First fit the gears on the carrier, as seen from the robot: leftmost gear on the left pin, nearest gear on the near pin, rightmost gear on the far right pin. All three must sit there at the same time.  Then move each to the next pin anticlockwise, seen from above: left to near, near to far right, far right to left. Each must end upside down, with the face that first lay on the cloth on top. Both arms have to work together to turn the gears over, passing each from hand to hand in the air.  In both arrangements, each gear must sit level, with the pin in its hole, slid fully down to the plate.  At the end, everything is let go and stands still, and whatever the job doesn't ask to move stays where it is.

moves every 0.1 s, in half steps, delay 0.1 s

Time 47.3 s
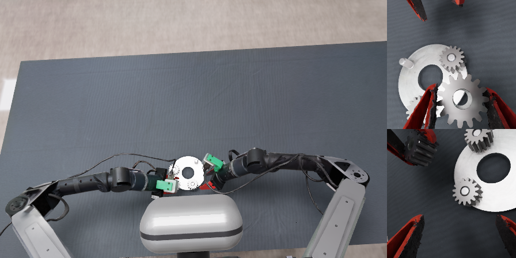C567 R503777313432573492534542584062 L476778311568573507490519402042

R448514505562450495500 L459508516472476506490
R454522499546464497500 L478502507486488503490
R460532496530476498500 L490500503496496502490
R472532490512486499500 L494500502
R480528491 L496500502
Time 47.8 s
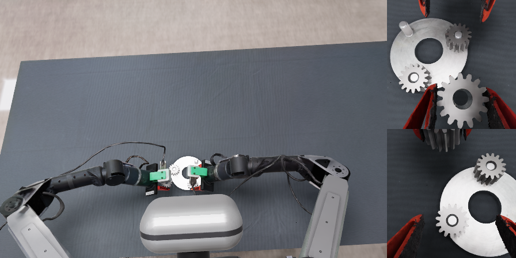C567 R494782316436576503504500600062 L471779313565576504505500400042

R492516496 L496500502
R496508498 L494500502
R500504500 L496502500
L496502500
R502504500
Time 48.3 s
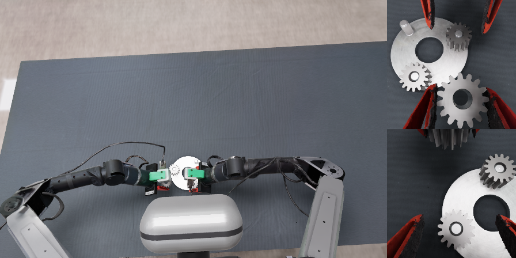C567 R492784315436577502503500600062 L470779313565576504505500400042

R502504500
hold
hold
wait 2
R500508498502496500500
R500518496502490500500
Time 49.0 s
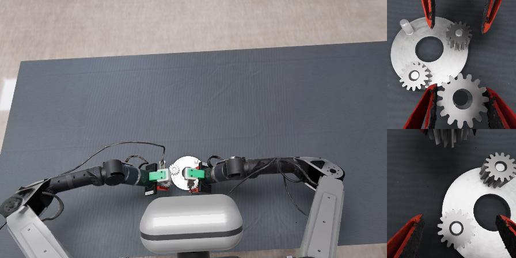C567 R492785315436577502502499600062 L470779313565576504505500400042

R500532494500490500500
R498542494498492500500
R498538492
R498526492
R496512494498500500464
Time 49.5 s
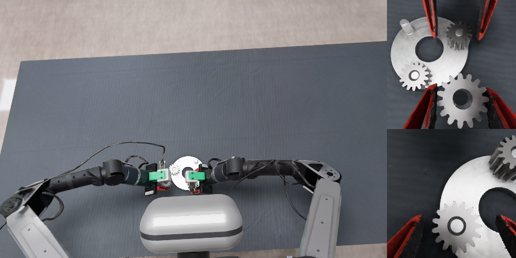C567 R493792315437577499496498600062 L470779313565576504505500400042

R498504496498500500464
R498500498500500500477
R498500500500500500486
R498500498500500502486
R498500498500500502486
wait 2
R502494500
R506488502
R504490504
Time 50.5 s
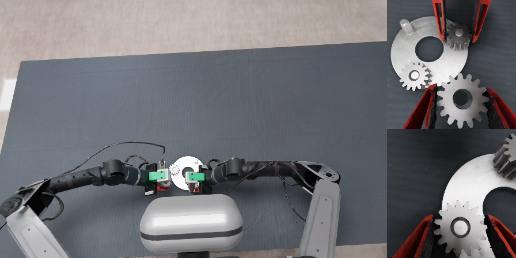C567 R493793314436577498496499600042 L470779313565576504505500400042

R502490502
R502492500
R502492500
R502492500
R500492500
R500494502
R500496502
hold
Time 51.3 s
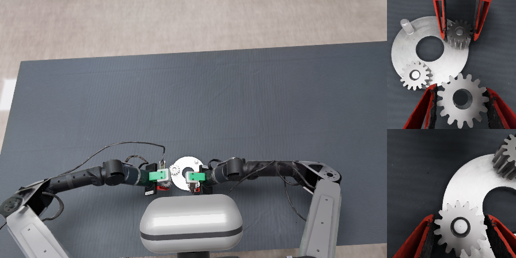C567 R493793314436577498496499600042 L470779313565576504505500400042

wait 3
R500494502
R500488502
R500476502
R500466502
R500458502
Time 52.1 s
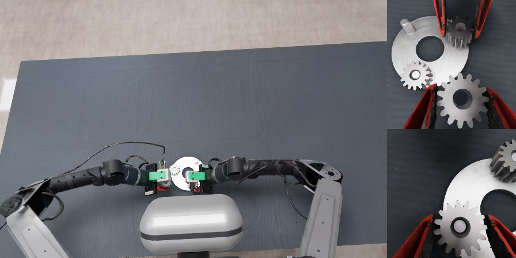C567 R493790314436577498496499600042 L470779313565576504505500400042

R502452502498502500490
R508456500482514501490
R514460499466528502490
R524470497450542503490
R532478494438550503490
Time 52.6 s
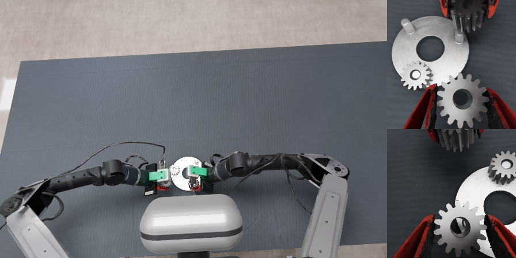C567 R494780312434575491509519598042 L470779313565576504505500400042

R537486492432554502490
R538488494432556502490
R540490494432556502490 L516500501
R541492490432554504490 L532498502
R541494488430554504490 L572496504
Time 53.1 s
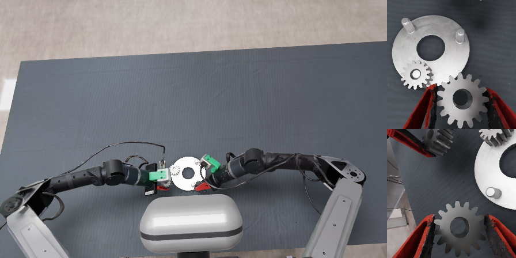C567 R501774308425563481545570556042 L470779313564577504506500400042

R541496488428556502490 L606496504
R541496486428556502490 L610500502
R539494482430554502490 L600506498500506498490
R539494480430554502490 L566520498
R539494480432552504490 L542528494
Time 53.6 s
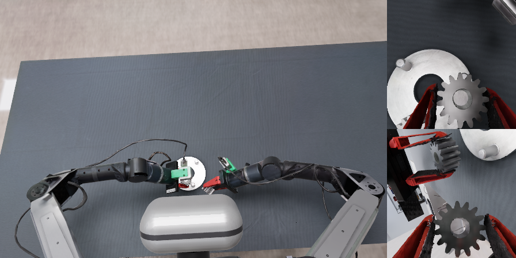C567 R508770305414549484551583479042 L489780315564577505506501400042

R533500484448540503490 L522524493
R527504487464528500490 L514518495
R514504493482514499490 L510508497
R506504494 L508502496
R502504498 L506500498
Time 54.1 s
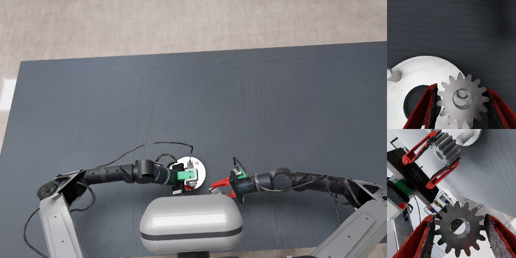C567 R513768303410543491539570441042 L493785315564577504506500400042

R500502498 L506498498
L506498498
R500504498 L508498496
L506498496
L504500498
hold
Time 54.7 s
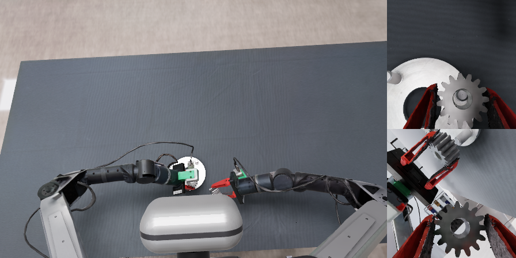C567 R513769302410543491539570440042 L494784315564577504505500400042

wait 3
L500504498
L502508496
L502512498
L502514498
L500514500
L500512500
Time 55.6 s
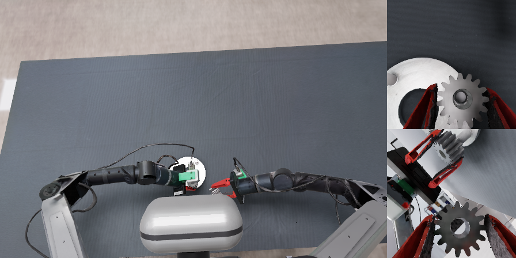C567 R513769302410543491539570440042 L494786314564577503506500400042

L500506502
hold
hold
hold
L500504500
L500510500
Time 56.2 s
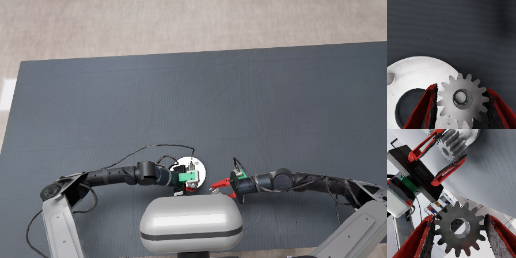C567 R513769302410543491539570440042 L494788314564577503506500400042

L500520500
L500528500
L498524500
L498516500
L500508500500500500522
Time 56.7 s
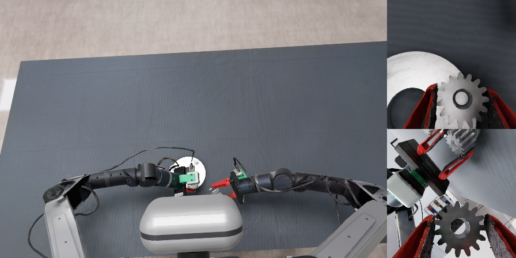C567 R513769302410543491539570440042 L494792314564576503505500400042

L500504500500500500522
L498502500500500500515
L494504502
L494504500
L494504502
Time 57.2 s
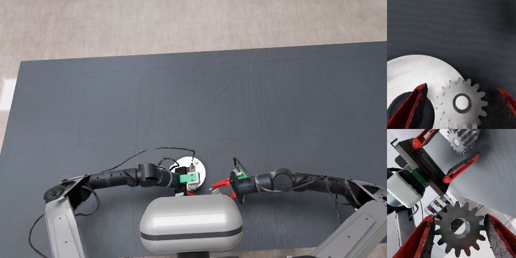C567 R513769302410543491539570440042 L495792314565576504505500400062

L496504502
L494492502
L492482504
L486462507
L481442509
L484438501516512499500
L486444493530522498500
